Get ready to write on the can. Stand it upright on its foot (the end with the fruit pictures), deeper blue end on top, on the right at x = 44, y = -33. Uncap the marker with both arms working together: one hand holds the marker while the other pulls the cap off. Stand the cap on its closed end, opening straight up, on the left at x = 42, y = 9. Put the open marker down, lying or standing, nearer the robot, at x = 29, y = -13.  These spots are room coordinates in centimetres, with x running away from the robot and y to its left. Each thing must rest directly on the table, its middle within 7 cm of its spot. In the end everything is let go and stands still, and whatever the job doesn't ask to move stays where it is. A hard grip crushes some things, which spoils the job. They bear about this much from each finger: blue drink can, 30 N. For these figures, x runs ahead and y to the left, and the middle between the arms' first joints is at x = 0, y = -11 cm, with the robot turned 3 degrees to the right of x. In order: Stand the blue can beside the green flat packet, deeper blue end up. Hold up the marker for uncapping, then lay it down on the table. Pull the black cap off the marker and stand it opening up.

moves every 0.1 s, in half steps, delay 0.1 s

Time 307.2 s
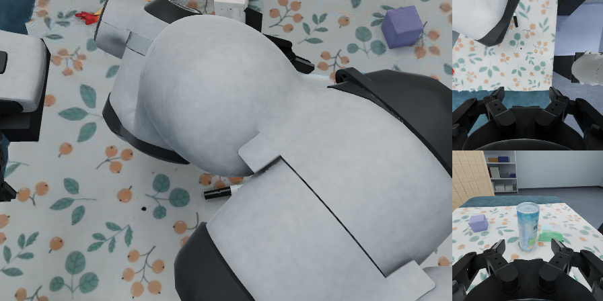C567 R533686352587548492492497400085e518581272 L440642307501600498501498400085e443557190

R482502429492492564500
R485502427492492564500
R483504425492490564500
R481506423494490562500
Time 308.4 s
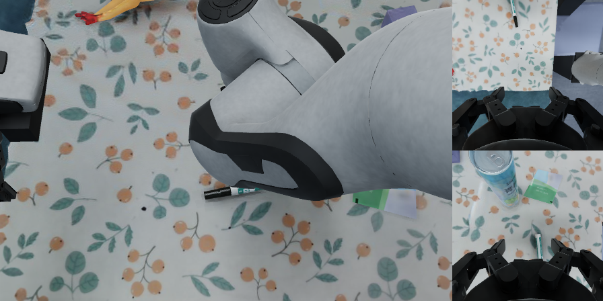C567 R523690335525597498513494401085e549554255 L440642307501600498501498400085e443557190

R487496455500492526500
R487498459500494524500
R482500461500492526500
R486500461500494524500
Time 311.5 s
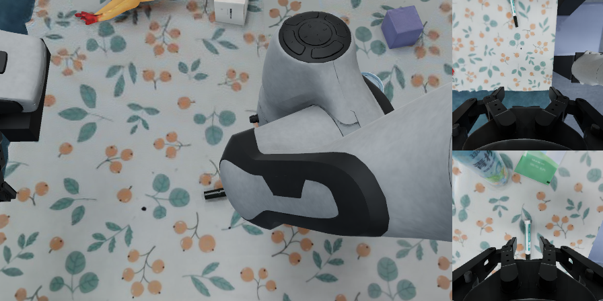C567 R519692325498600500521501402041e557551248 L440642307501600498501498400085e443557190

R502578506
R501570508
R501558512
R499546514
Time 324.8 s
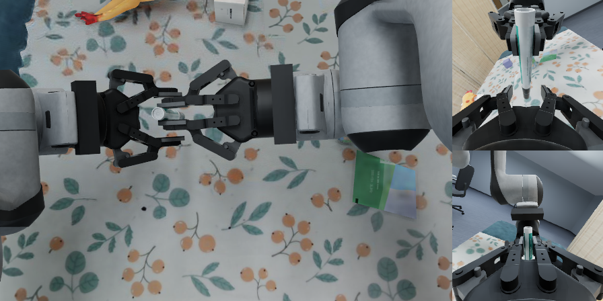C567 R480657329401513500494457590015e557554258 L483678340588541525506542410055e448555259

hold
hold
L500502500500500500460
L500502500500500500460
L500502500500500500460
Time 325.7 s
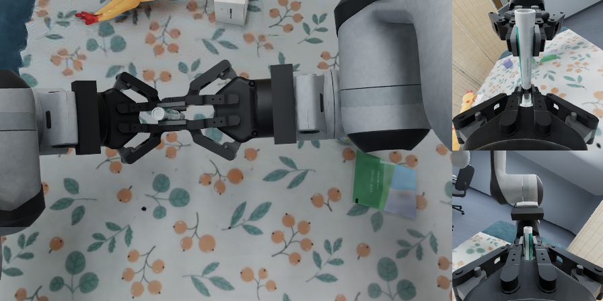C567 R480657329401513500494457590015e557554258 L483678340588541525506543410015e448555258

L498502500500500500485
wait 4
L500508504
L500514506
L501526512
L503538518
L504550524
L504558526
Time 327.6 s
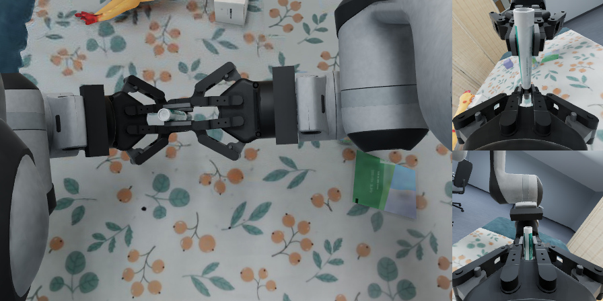C567 R482661331401516501494458591015e556555259 L485682341589538526508543410015e451558265

R487468485499496508490 L492566534497502510490
R487464485501496508490 L490564531499502510490
R487462485501496508490 L490562531499502510490
R491470487 L494552526498504508490
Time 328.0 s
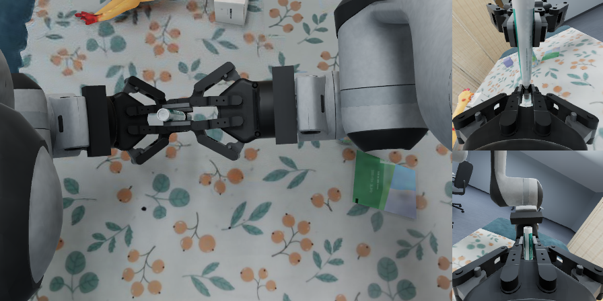C567 R481660331401514500494458591015e556555260 L485685343588539526508543410015e453559267

R497482492 L501536518498504504490
R500486494 L503526514
R504490496 L503520514
R504492496 L499516516
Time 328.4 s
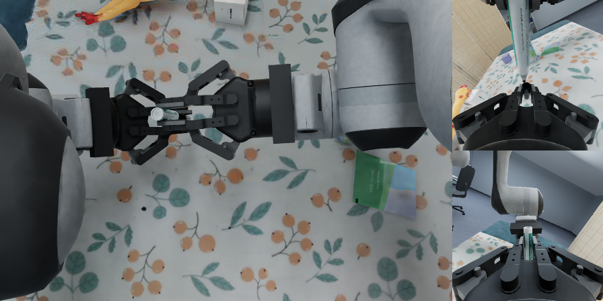C567 R479658330401512499494458590015e556555259 L484689344587541526507543410015e454561270

R504494496 L499516516
R504496496 L499516516
R504498496 L499516516
R504498496 L499516516
R504498496 L499516514
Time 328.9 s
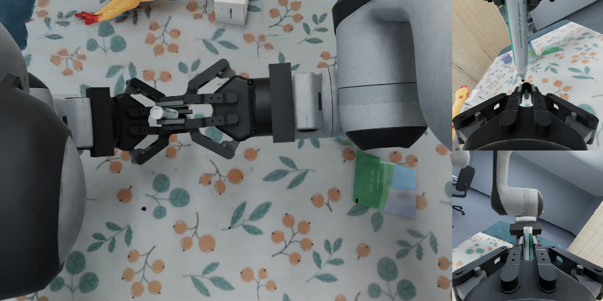C567 R479657330401512499494457590015e556555259 L484689344587541526506543410015e454561270

R504498496 L499514510
R504498496 L500510506
R504500496
R504500496
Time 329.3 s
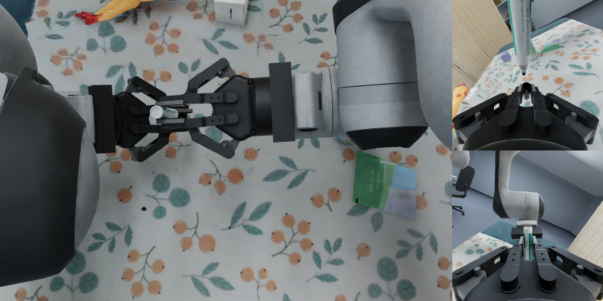C567 R479657330401512499494457590015e556554258 L484692346587542525505543410015e456563272

R504502496 L500492500
R504504498 L500490498
R504504498 L500490498
R504504500 L500492498
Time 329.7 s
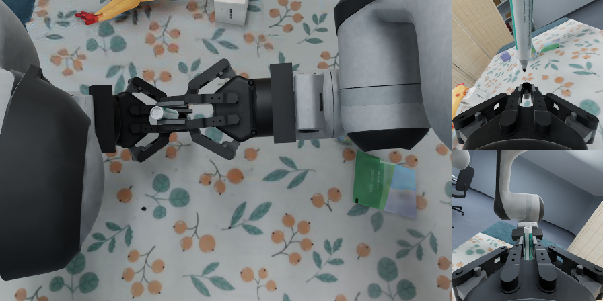C567 R480657329401512499494457590015e557554258 L484692346587542525505543410015e456564273

R504504500 L500492498
R502504500 L500492498
R502504500 L500492498
R502504500 L500492498
R502504500 L500492498
R502504500 L500492498
L500492498
L500492498
L500492498
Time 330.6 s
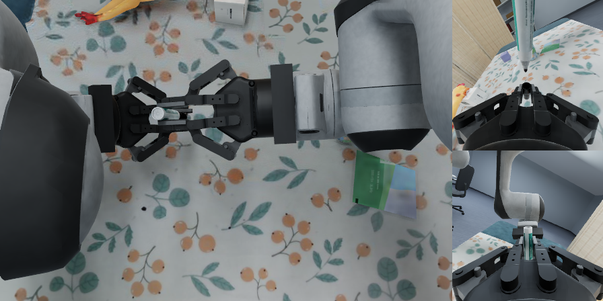C567 R480657329401513500494458590015e557554258 L484692346588542525505543410015e456564273

L500492498
L500492498
L500494498
L500496496
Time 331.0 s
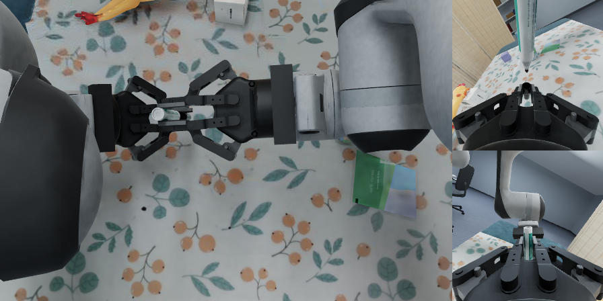C567 R480657329401513500494457590015e557554257 L484691346588541525505543410015e456564273

L498498496
L498500494
L498500494
L498500494
R502502500502500498490 L493500492496500500490
R504504498506500496490 L487500489494500502490
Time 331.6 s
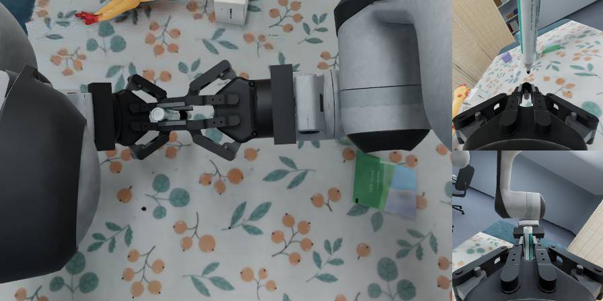C567 R480657329401513500494457590015e557554257 L484691346588541525506543410015e455563273

R508508493517496491490 L473500482488498501490
R513510487527494486490 L460500473484500503490
R517512479537490480490 L444502462480500505490
R522514475544488477490 L435502458476498506490
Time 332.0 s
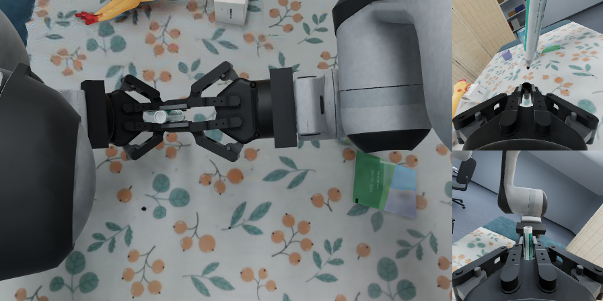C567 R481659329402518500491452587015e557553256 L481691346587543524507538408015e454563272

R524514473546486475490 L431504456474496506490
R524514471548486475490 L431508454474496506490
R522516471548484473490 L431514454474496506490
R522518469548480473490 L433520454473498508490
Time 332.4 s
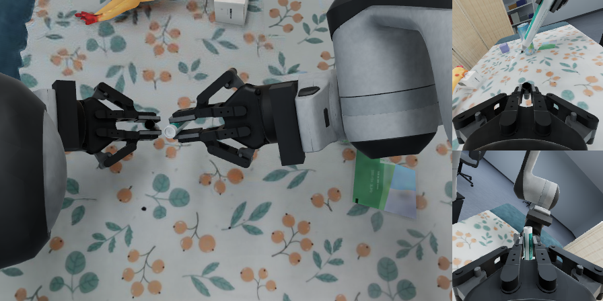C567 R485662327405531500479436574015e560551250 L471692341586547521510526404015e451562271

R520520469546478473490 L435526456471498508490
R520522469546476473490 L437530458473496508490
R520524471544476473490 L436536460473496508490
R520524471544474473490 L437544458473498508490
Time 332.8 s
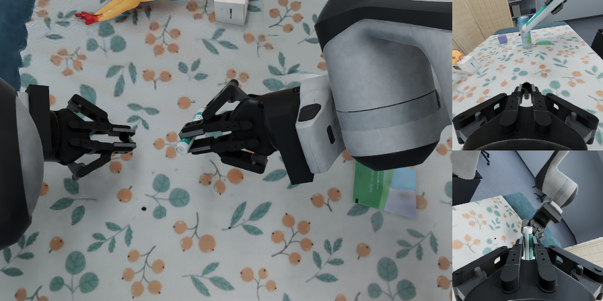C567 R488665323410544500463426556015e563550245 L461694336584551518513514402015e448562272

R520524471544472473490 L442552462475498508490
R520524471542470473490 L448562465477500509490
R520526471542468473490 L462568472481502509490
R520526471540468472490 L471572476486504507490
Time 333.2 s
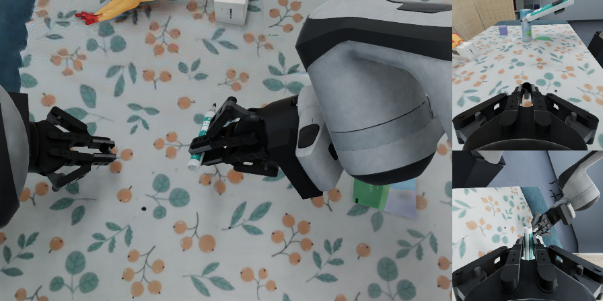C567 R492668320418557500447423535015e565549240 L453697333582554517517505402015e446562273

R520528471540466472490 L483566485488506505490
R520528471538464472490 L489560491492508503490
R522530471536462472490 L492550499496508504490
R522530471536462472490 L494542504498508502490
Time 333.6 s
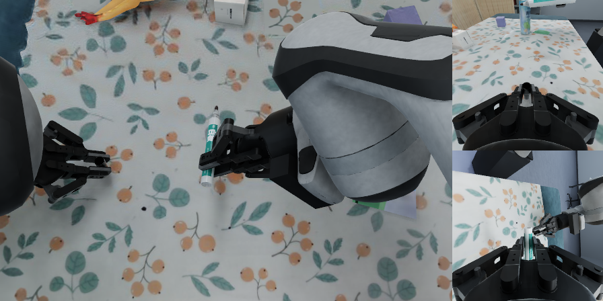C567 R495672317427568500432427511015e565548237 L451703329581556515518501402015e447565277

R522530471534460472490 L494534506500506502490
R522532471532460472490 L496530506500506502490
R520532471530458472490 L494528504
R520532471530458474490 L496526504
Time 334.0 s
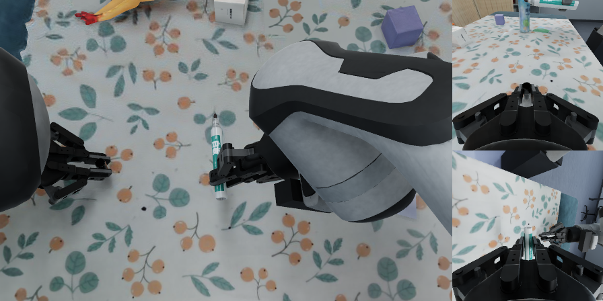C567 R499677314437578500423438487015e566548235 L451704330581557514517500401015e447566278

R520534471528456474490 L496526504
R522536471526456472490 L496526504
R522536471524454471490 L496526504
R522538471524454471490 L496526504
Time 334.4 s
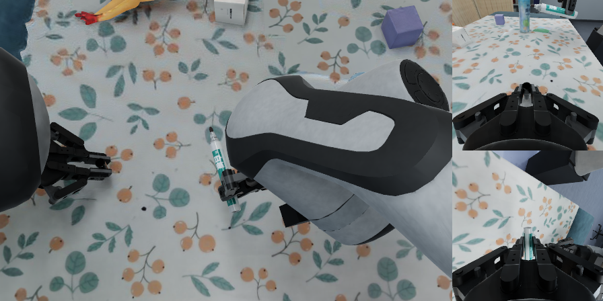C567 R502682311449586500420452464015e565548234 L451704330581557514517500401015e447567279

R522538471522452473490 L496526504
R522542471520452471490 L496522502
R524544471518452471490 L496514502
R524546473516452471490 L496506502
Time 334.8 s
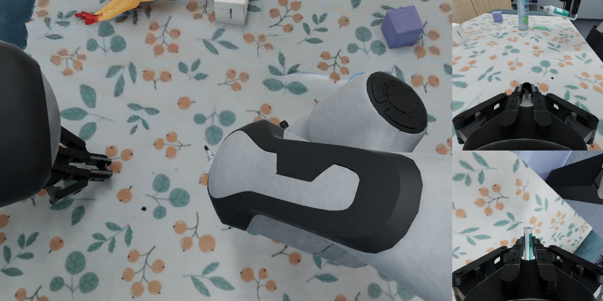C567 R506686308462592500425469442015e564548234 L451707330581557512515499401015e448569281

R524550473512450471490
R526554476510450471490
R525558478508452468490
R527560480506452468490
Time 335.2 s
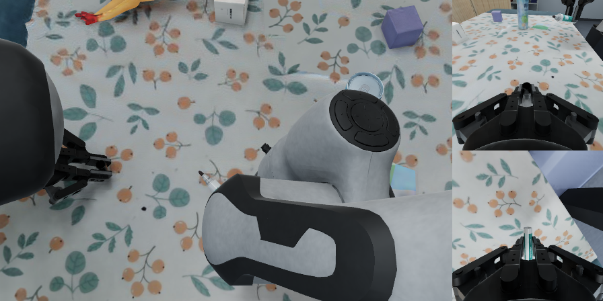C567 R509690304474597501438484423015e563548234 L450707330581557511515499401015e448569282

R529562480504454468490
R529564480502454470490
R527566482500460472490
R523566483500466476490
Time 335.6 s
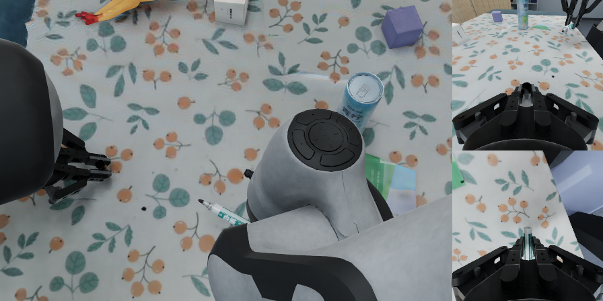C567 R512696301489599501458496410015e560549237 L450707330581557512515500401015e448569282

R515556489497476482490
R511554491497484488490
R506550494497490492490
R506546498496494494490
